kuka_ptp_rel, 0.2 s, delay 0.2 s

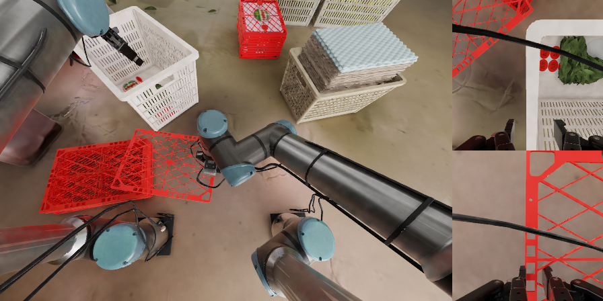R joints 120 -95 127 -123 -89 39, 281 24 127, 1 3 -100, 16 99 3, 23. L joints 80 -92 88 -105 -103 35, 558 274 406, 26 -28 -93, 73 69 0, 52. Camera 64 -2 756, 40 -4 -91, -3 -100 3

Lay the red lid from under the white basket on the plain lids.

R: PTP_REL {A1 3.26, A2 5.41, A3 -6.55, A4 1.04, A5 0.00, A6 1.64}
R: GRIP(0.1)
L: PTP_REL {A1 -0.01, A2 0.03, A3 -0.08, A4 0.06, A5 -0.01, A6 -0.01}
L: GRIP(52.3)
